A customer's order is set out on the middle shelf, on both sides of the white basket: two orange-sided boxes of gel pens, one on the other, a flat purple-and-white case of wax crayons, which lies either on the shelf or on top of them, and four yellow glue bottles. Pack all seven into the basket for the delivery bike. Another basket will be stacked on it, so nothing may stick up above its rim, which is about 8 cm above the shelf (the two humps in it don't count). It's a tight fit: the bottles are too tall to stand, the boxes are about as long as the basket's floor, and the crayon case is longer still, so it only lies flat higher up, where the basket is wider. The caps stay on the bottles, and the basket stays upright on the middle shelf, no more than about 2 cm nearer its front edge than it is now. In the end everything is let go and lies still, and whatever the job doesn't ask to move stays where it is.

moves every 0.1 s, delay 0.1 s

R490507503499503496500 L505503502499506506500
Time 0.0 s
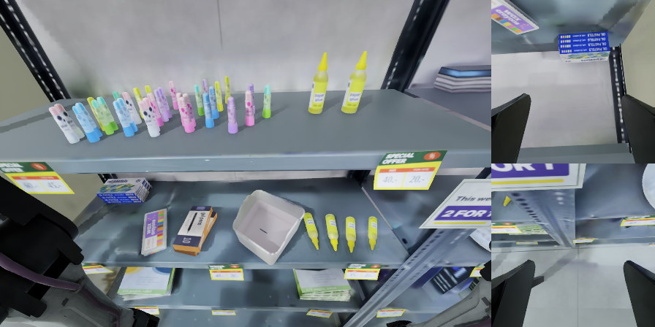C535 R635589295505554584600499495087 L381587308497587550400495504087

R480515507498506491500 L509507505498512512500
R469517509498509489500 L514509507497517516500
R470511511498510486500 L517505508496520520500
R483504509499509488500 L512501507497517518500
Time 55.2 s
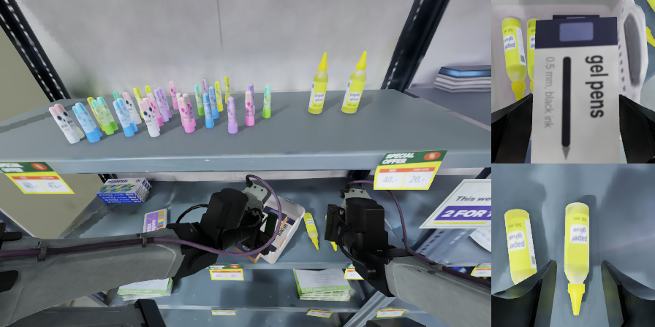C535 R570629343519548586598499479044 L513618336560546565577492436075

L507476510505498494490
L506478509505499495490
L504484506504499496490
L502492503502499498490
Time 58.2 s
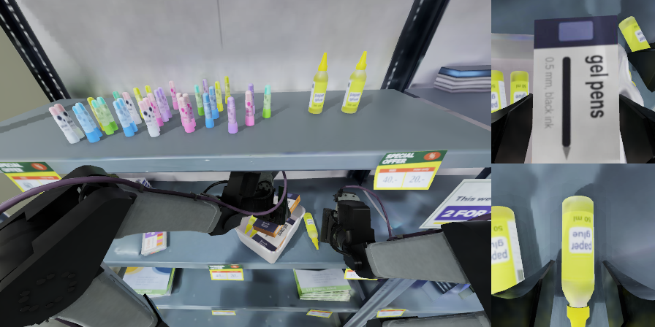C535 R571640347519554582597499478044 L526617352567545559573472438075

R500498501 L493545480488502509490
R500499501 L492545480487502509490
L490544479487502509490
L490544479487502509490
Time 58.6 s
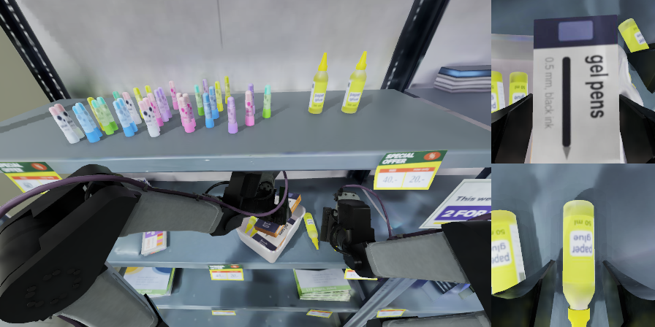C535 R571639348519553583597500478044 L527617353567544560573472438075

L490544479487502509490
L490544479487502509490
L490543479487502509490
L489541480487502509490
L488534483488501509490
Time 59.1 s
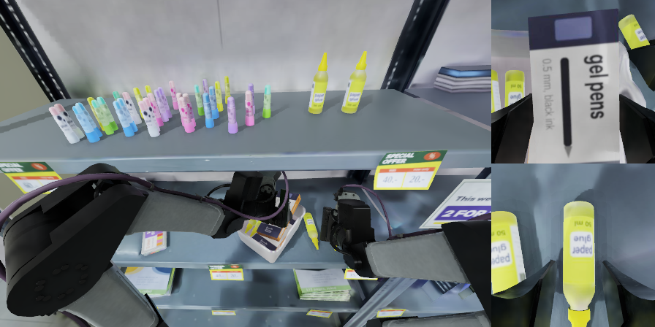C535 R571639348519553583597500478044 L527621352568545558573472437074

L489525486490501507490
L489525486490501507490
L489525486490501507490
L489525486490501507490
L489525486490501507490
L489525486490501507490
L489525486490501507490
L489525486490501507490
L489525486490501507490
L489525486490501507490
L500500500500500500490
hold
L499502499
L499502499
L497498498
L494495496
L492495493498500502490
L490494491498500502490
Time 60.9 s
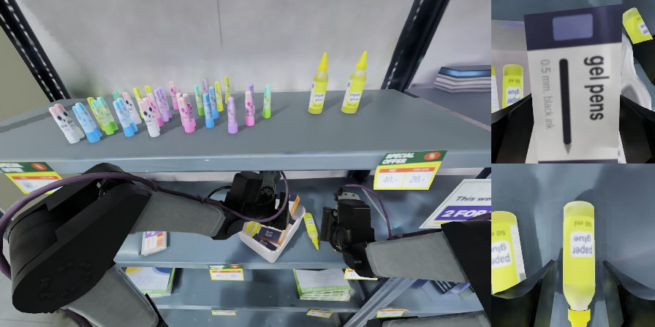C535 R571639348519553583597500478044 L527622351567546558573472438074

L488494490497501503490
L490494492
L491492494499502502490
L491491495499502502490
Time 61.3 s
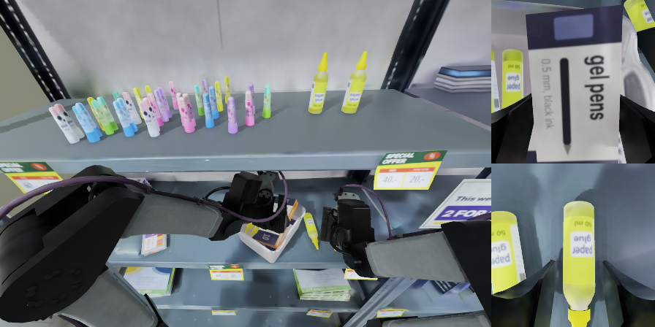C535 R571639348519553583597500478044 L525623349566550556574471439074

L492490495
L495489497500502501490
L497486501
L498484502502502499490
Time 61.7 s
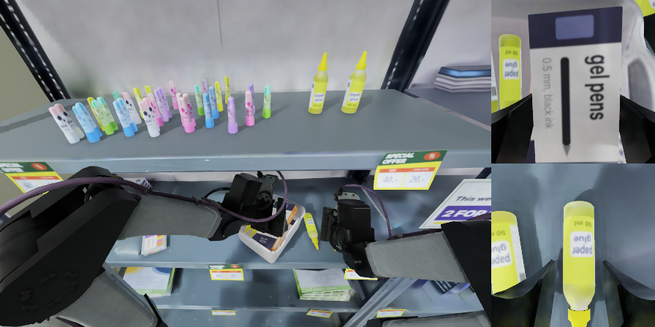C535 R571639348519553583597500478044 L524625346565555553574471439073

L498484502503502499490
L498484502503502499490
L498484502503502499490
L498484503503502499490
L500483504503502499490
L502482507505501498490
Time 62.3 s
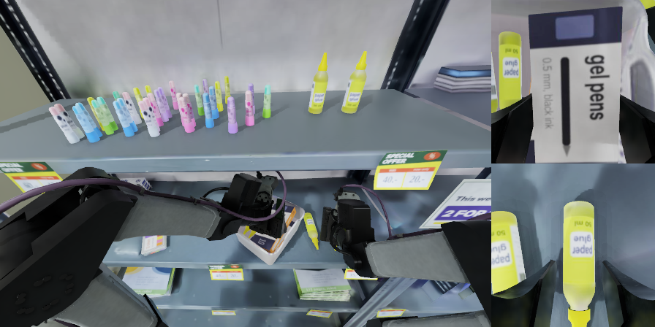C535 R571639348519553583597500478044 L522626345564557551574470440073

L505482508506501497490
L507482509506500496490
L507484509505500496490
L506487508504500496490
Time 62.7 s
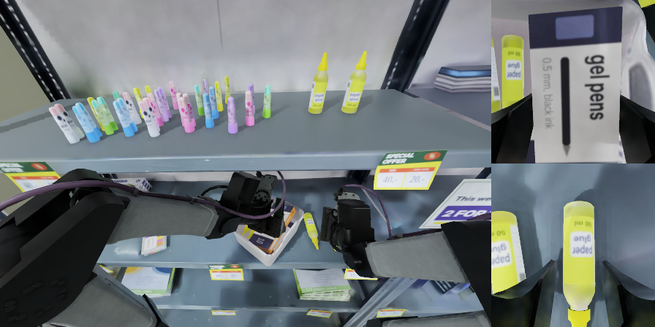C535 R571639348519553583597500478044 L522624345565557551573471438073

L504491506503500497490
L503494504503500498490
L503495503503500498490
L503495503502500498490
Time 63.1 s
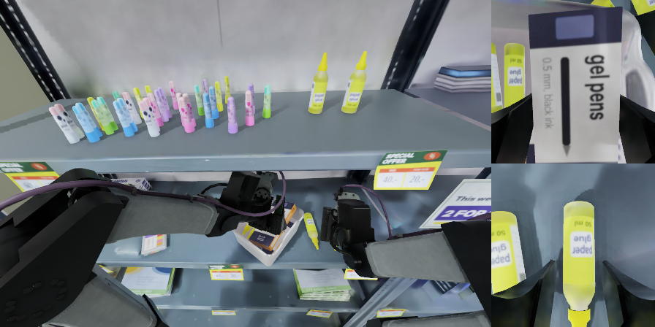C535 R571639348519553583597500478044 L522623346565556551573471438073

L502496502
L501498501
hold
hold
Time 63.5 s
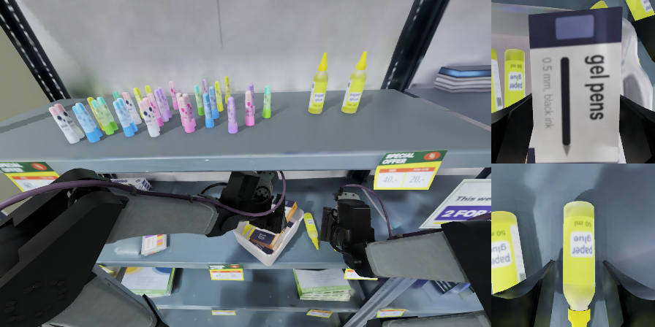C535 R571639348519553583597500478044 L523622347566554552573472438073

hold
hold
L498503497499501500507
L497505494499503501500
L497509493498503501500
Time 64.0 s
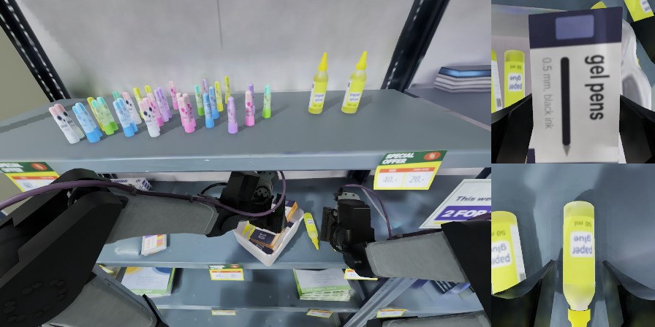C535 R571639348519553583597500478044 L523621347567553552572471437073

L496513493497503502500
L496518493497502503500
L496522494497501503500
L497525494497501503500
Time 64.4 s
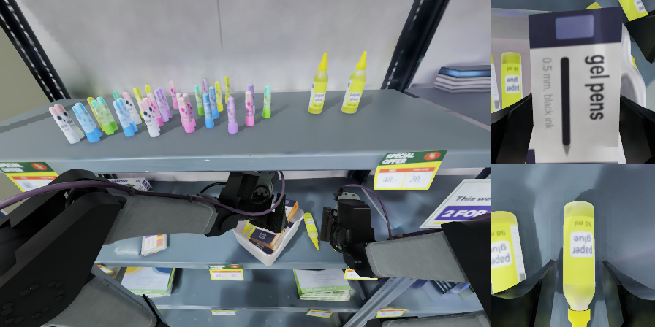C535 R571639348519553583597500478044 L524621346568552551571471436074

L497529493496501503500
L497531492495501504500
L497532492495501505500
L497531492495501505500
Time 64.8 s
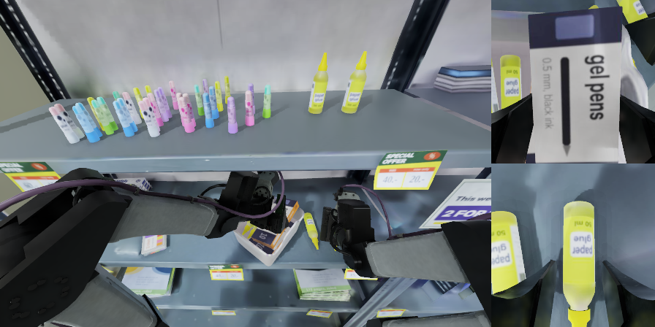C535 R571639348519553583597500478044 L524621347569551552570471435074

L496530492495500504500
L495530492495500504500
L494528492495500505500
L494526492495500505500
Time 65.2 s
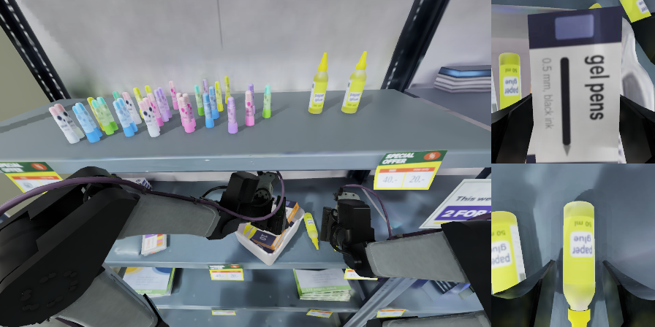C535 R571639348519553583597500478044 L525623347569551552570471435074

L494525492495500505500
L494525492495500504500
L494525492495500504500
L495522493495500504500
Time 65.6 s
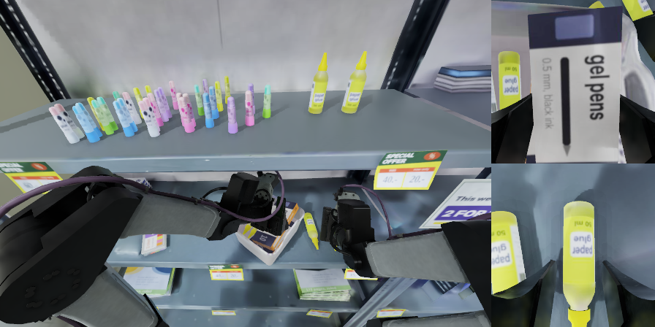C535 R571639348519553583597500478044 L525624347569550552570471435074

L494522492494500505500
L493521491494500506500
L493520491494500505500
L493514492495500505500
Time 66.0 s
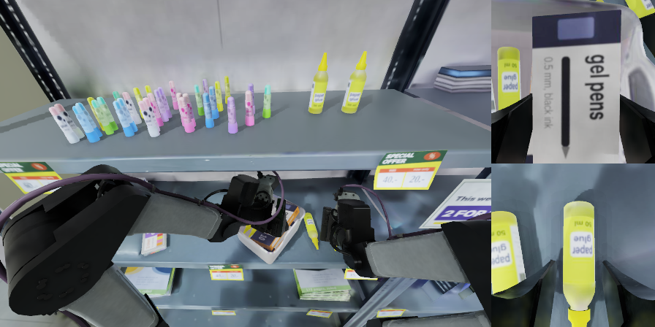C535 R571639348519553583597500478044 L525626347569551551570471435074

L496507495497500503500
L497503496
L497503497
L497503497
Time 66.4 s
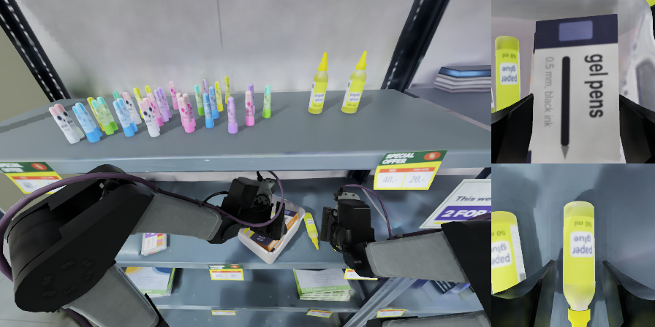C535 R571639348519553583597500478044 L524629346568553550570471435073

L497503497
L498502497
L498502497
L498502498
L498502498
L499502499
L499501499
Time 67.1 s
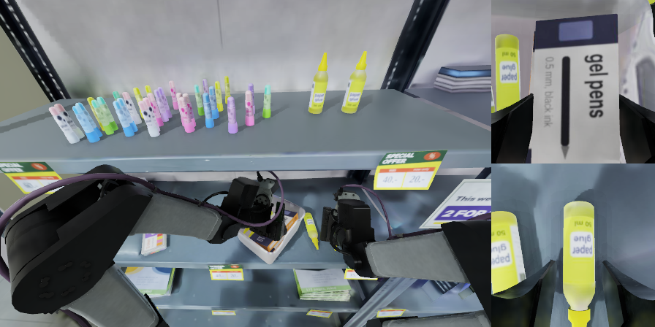C535 R571639348519553583597500478044 L524629346568554550570471435073

hold
hold
R500500500500500500474 L500501499499499500514
R500500500500500500474 L500501500499499500513
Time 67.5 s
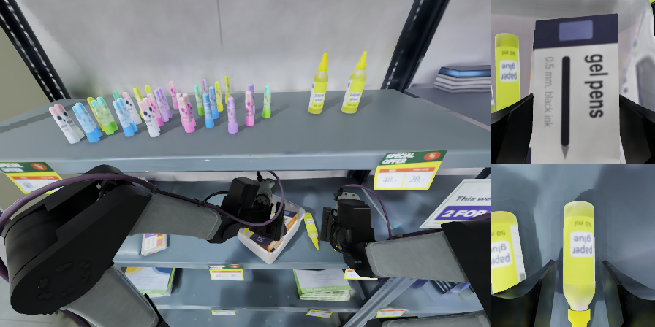C535 R571639348519553583597500478039 L523629345567555549571471436075

R500500500500500500484 L501498502501499499509
R500500500500500500490 L501499504
R500500500500500500490 L500499503
R500500500500500500490 L500500503
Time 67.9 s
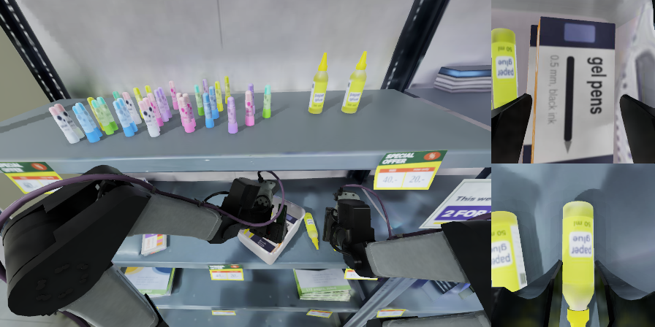C535 R571639348519553583597500478029 L523630344568556548570471435084

R501492492498504500490 L495492502501498499500
R503484483497508499490 L490484502502497498500
R498470473500514498490 L480474503506492498500
R492460468504518498490 L472464506511488496500
R489461468506519499490 L468462506515486496500
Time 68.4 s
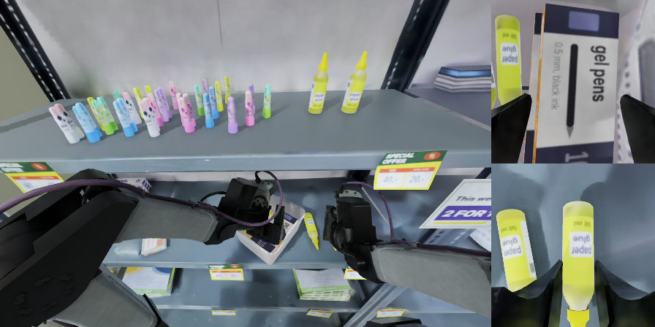C535 R568632345522551583597500475029 L519629342565558549573471438085

R494467470506519499490 L468464506516485497500
R499472472506519499490 L468471504515486498500
R497472475507518499490 L467474506514486499500
R494468478509516500490 L466473508513486499500
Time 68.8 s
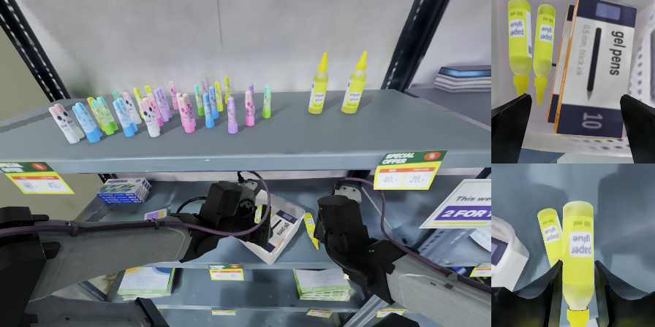C535 R559620339527544586595504468029 L509623340557553562580478445085

R492466481511515501490 L464472509513485499500
R490470483511514501490 L459477512512485500500
R487474485510512501490 L456482514511485501500
R488479488508511500490 L458486515510485501500
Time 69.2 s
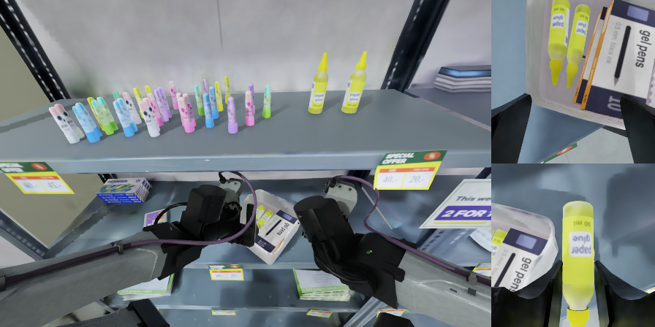C535 R549610335528537589593511465029 L497619340547550573588482456085

R489486491506511499490 L459488515510486502500
R489491493505511499490 L459489516510487502500
R489492494505510499490 L459489517511488502500
R487496497503509498490 L459487519513488502500
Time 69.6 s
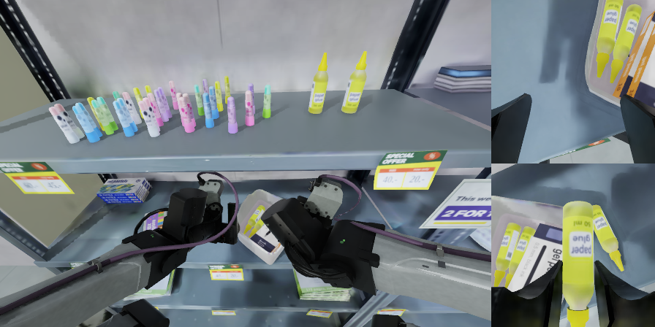C535 R539607333530535589592515463029 L482621342532550580595485471085

R487499499501509497490 L461484521515489502500
R487503500500508496490 L464480522516490502500
R489506503497509495490 L465479524517490502500
R491509505495510495490 L465477525518491502500
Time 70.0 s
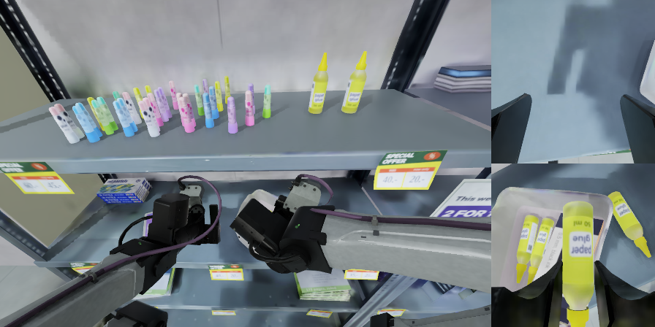C535 R528608335533538587589517459029 L467625344516552584599490488085

R490512507493511494490 L463478525518491503500
R499509502494508494490 L478475523517496502500
R501510504493508494490 L479475522517497503500
R502511507493508494490 L474476523517496504500
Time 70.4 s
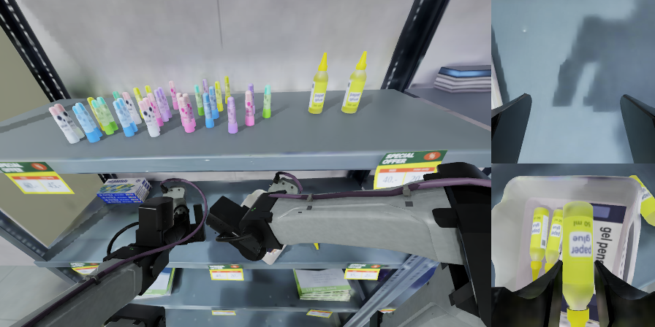C535 R520612338538543582586515452029 L454627346502549587600494502085

R496514515492510495490 L464480522517492504500
R503512509493508494490 L474478521517495504500
R511506501495505493490 L475477521517496505500
R518500494497503492490 L471476521516496505500
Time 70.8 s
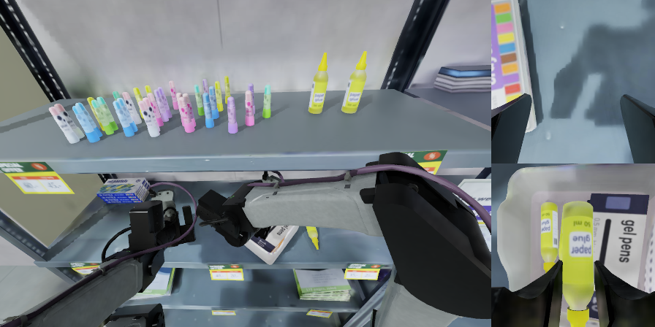C535 R514616343542549576582514445029 L444631346490550586599496513085

R518498494498503492490 L466477521516494506500
R517498495498502492490 L466478520516494507500
R517497495498502492490 L470477519516496507500
R516497496499502492490 L477473520516498507500
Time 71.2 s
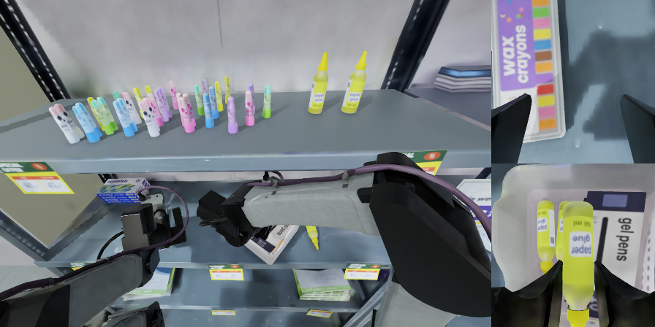C535 R515617343543549575582513444029 L433635346480551584597498525085

R513497497499502493490 L479470521517499507500
R510497498500501494490 L482471521516500507500
R506497500501500496490 L481473519515499507500
R504498500501500497490 L487472518515501507500
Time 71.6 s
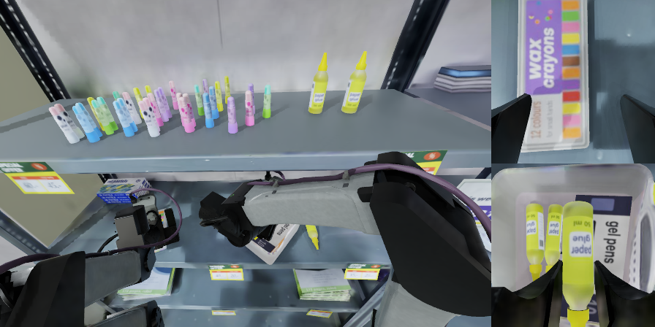C535 R518616342547549574582509443029 L427636346474549583595499531085

R502499500 L489473518514502507500
L489475516513502507500
L489477515512502506500
L489478514511501506500
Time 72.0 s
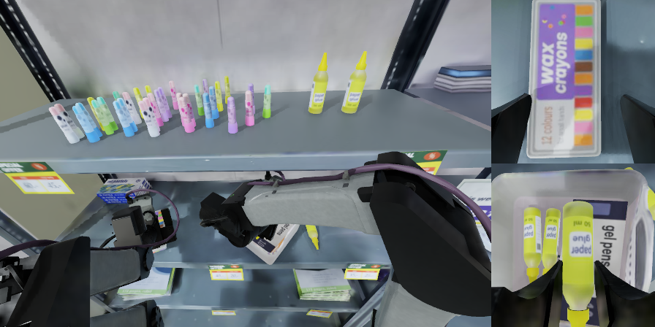C535 R519616342548547574582507443029 L424636347471548583594499534085

L490479514511501506500
L489478515511501506500
L490476515512502507500
L492474516513502507500
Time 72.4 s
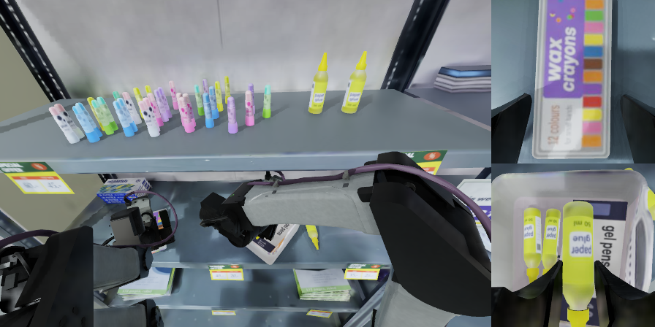C535 R519616342548547574582507443029 L422638346469550581593499536085

L494472517513503507500
L495473517513504507500
L496473516512504507500
L496474516512504507500
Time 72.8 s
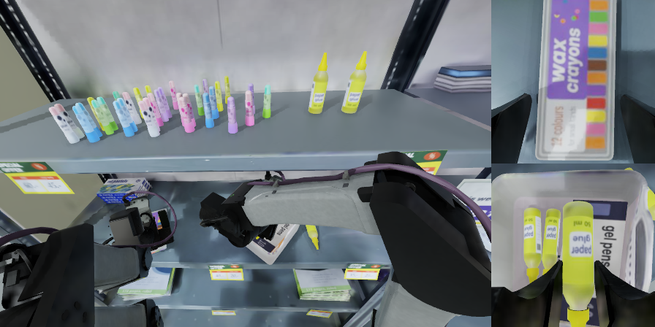C535 R519616342548547574582507443029 L422638346469549581593500536085

L496475515512503506500
L496477513511502505500
L497481511509501504500
L498486508507501503500
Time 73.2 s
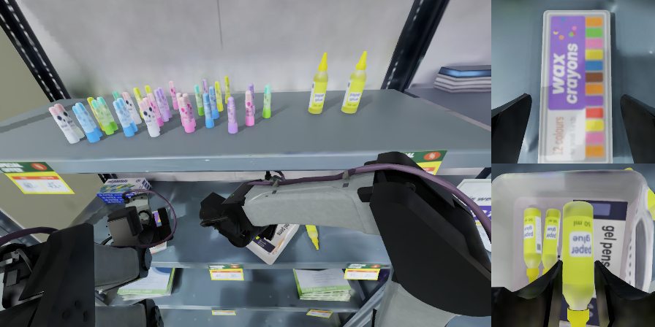C535 R519616342548547574582507443029 L421634348469544585594501534085

L498490505505500502500
L499494503
L499498501
hold
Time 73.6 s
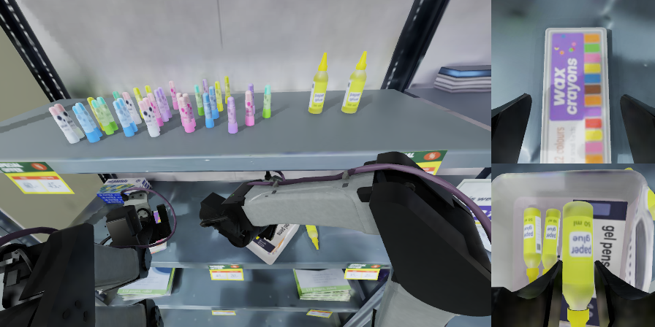C535 R519616342548547574582507443029 L420631350469539587594501533085

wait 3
L500502499
L500502499
L500502499
hold
R495503515505502504490
R491506529511504507490
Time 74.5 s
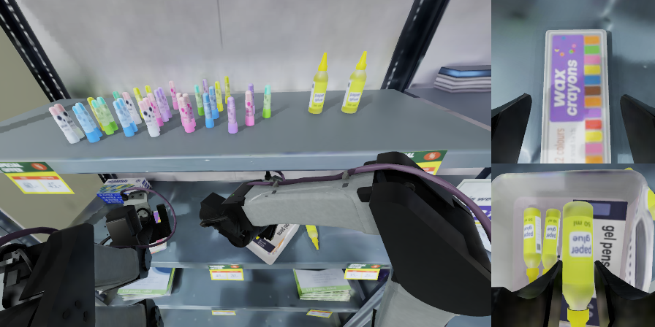C535 R518616342548547574582508443029 L420631350469538587594502533085

R489506533513504508490
R489506535513504509490
R487506534512503510490
R491504525509502507490
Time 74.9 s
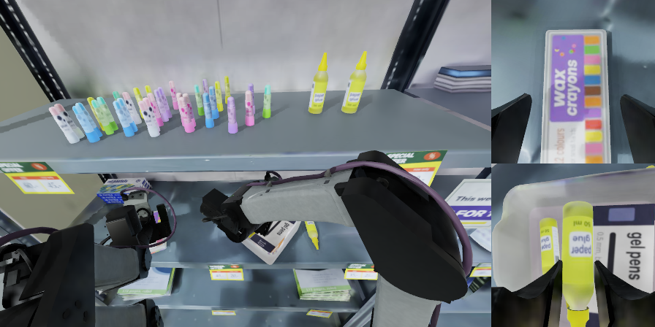C535 R516619350548544576578519440029 L420631350469538587594502533085

R491509520505501507490
R490511516503500507490
R491512514501500507490
R493514512499499506490
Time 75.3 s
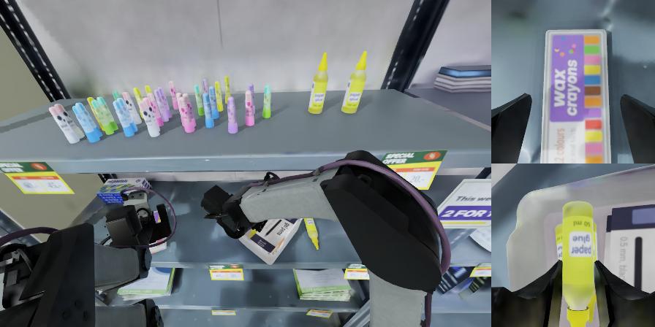C535 R513622355546543577575527440029 L420631350469538587594502533085

R493514510498498505490
R493513508498498505490
R494513507498498504490
R495513505498498504490
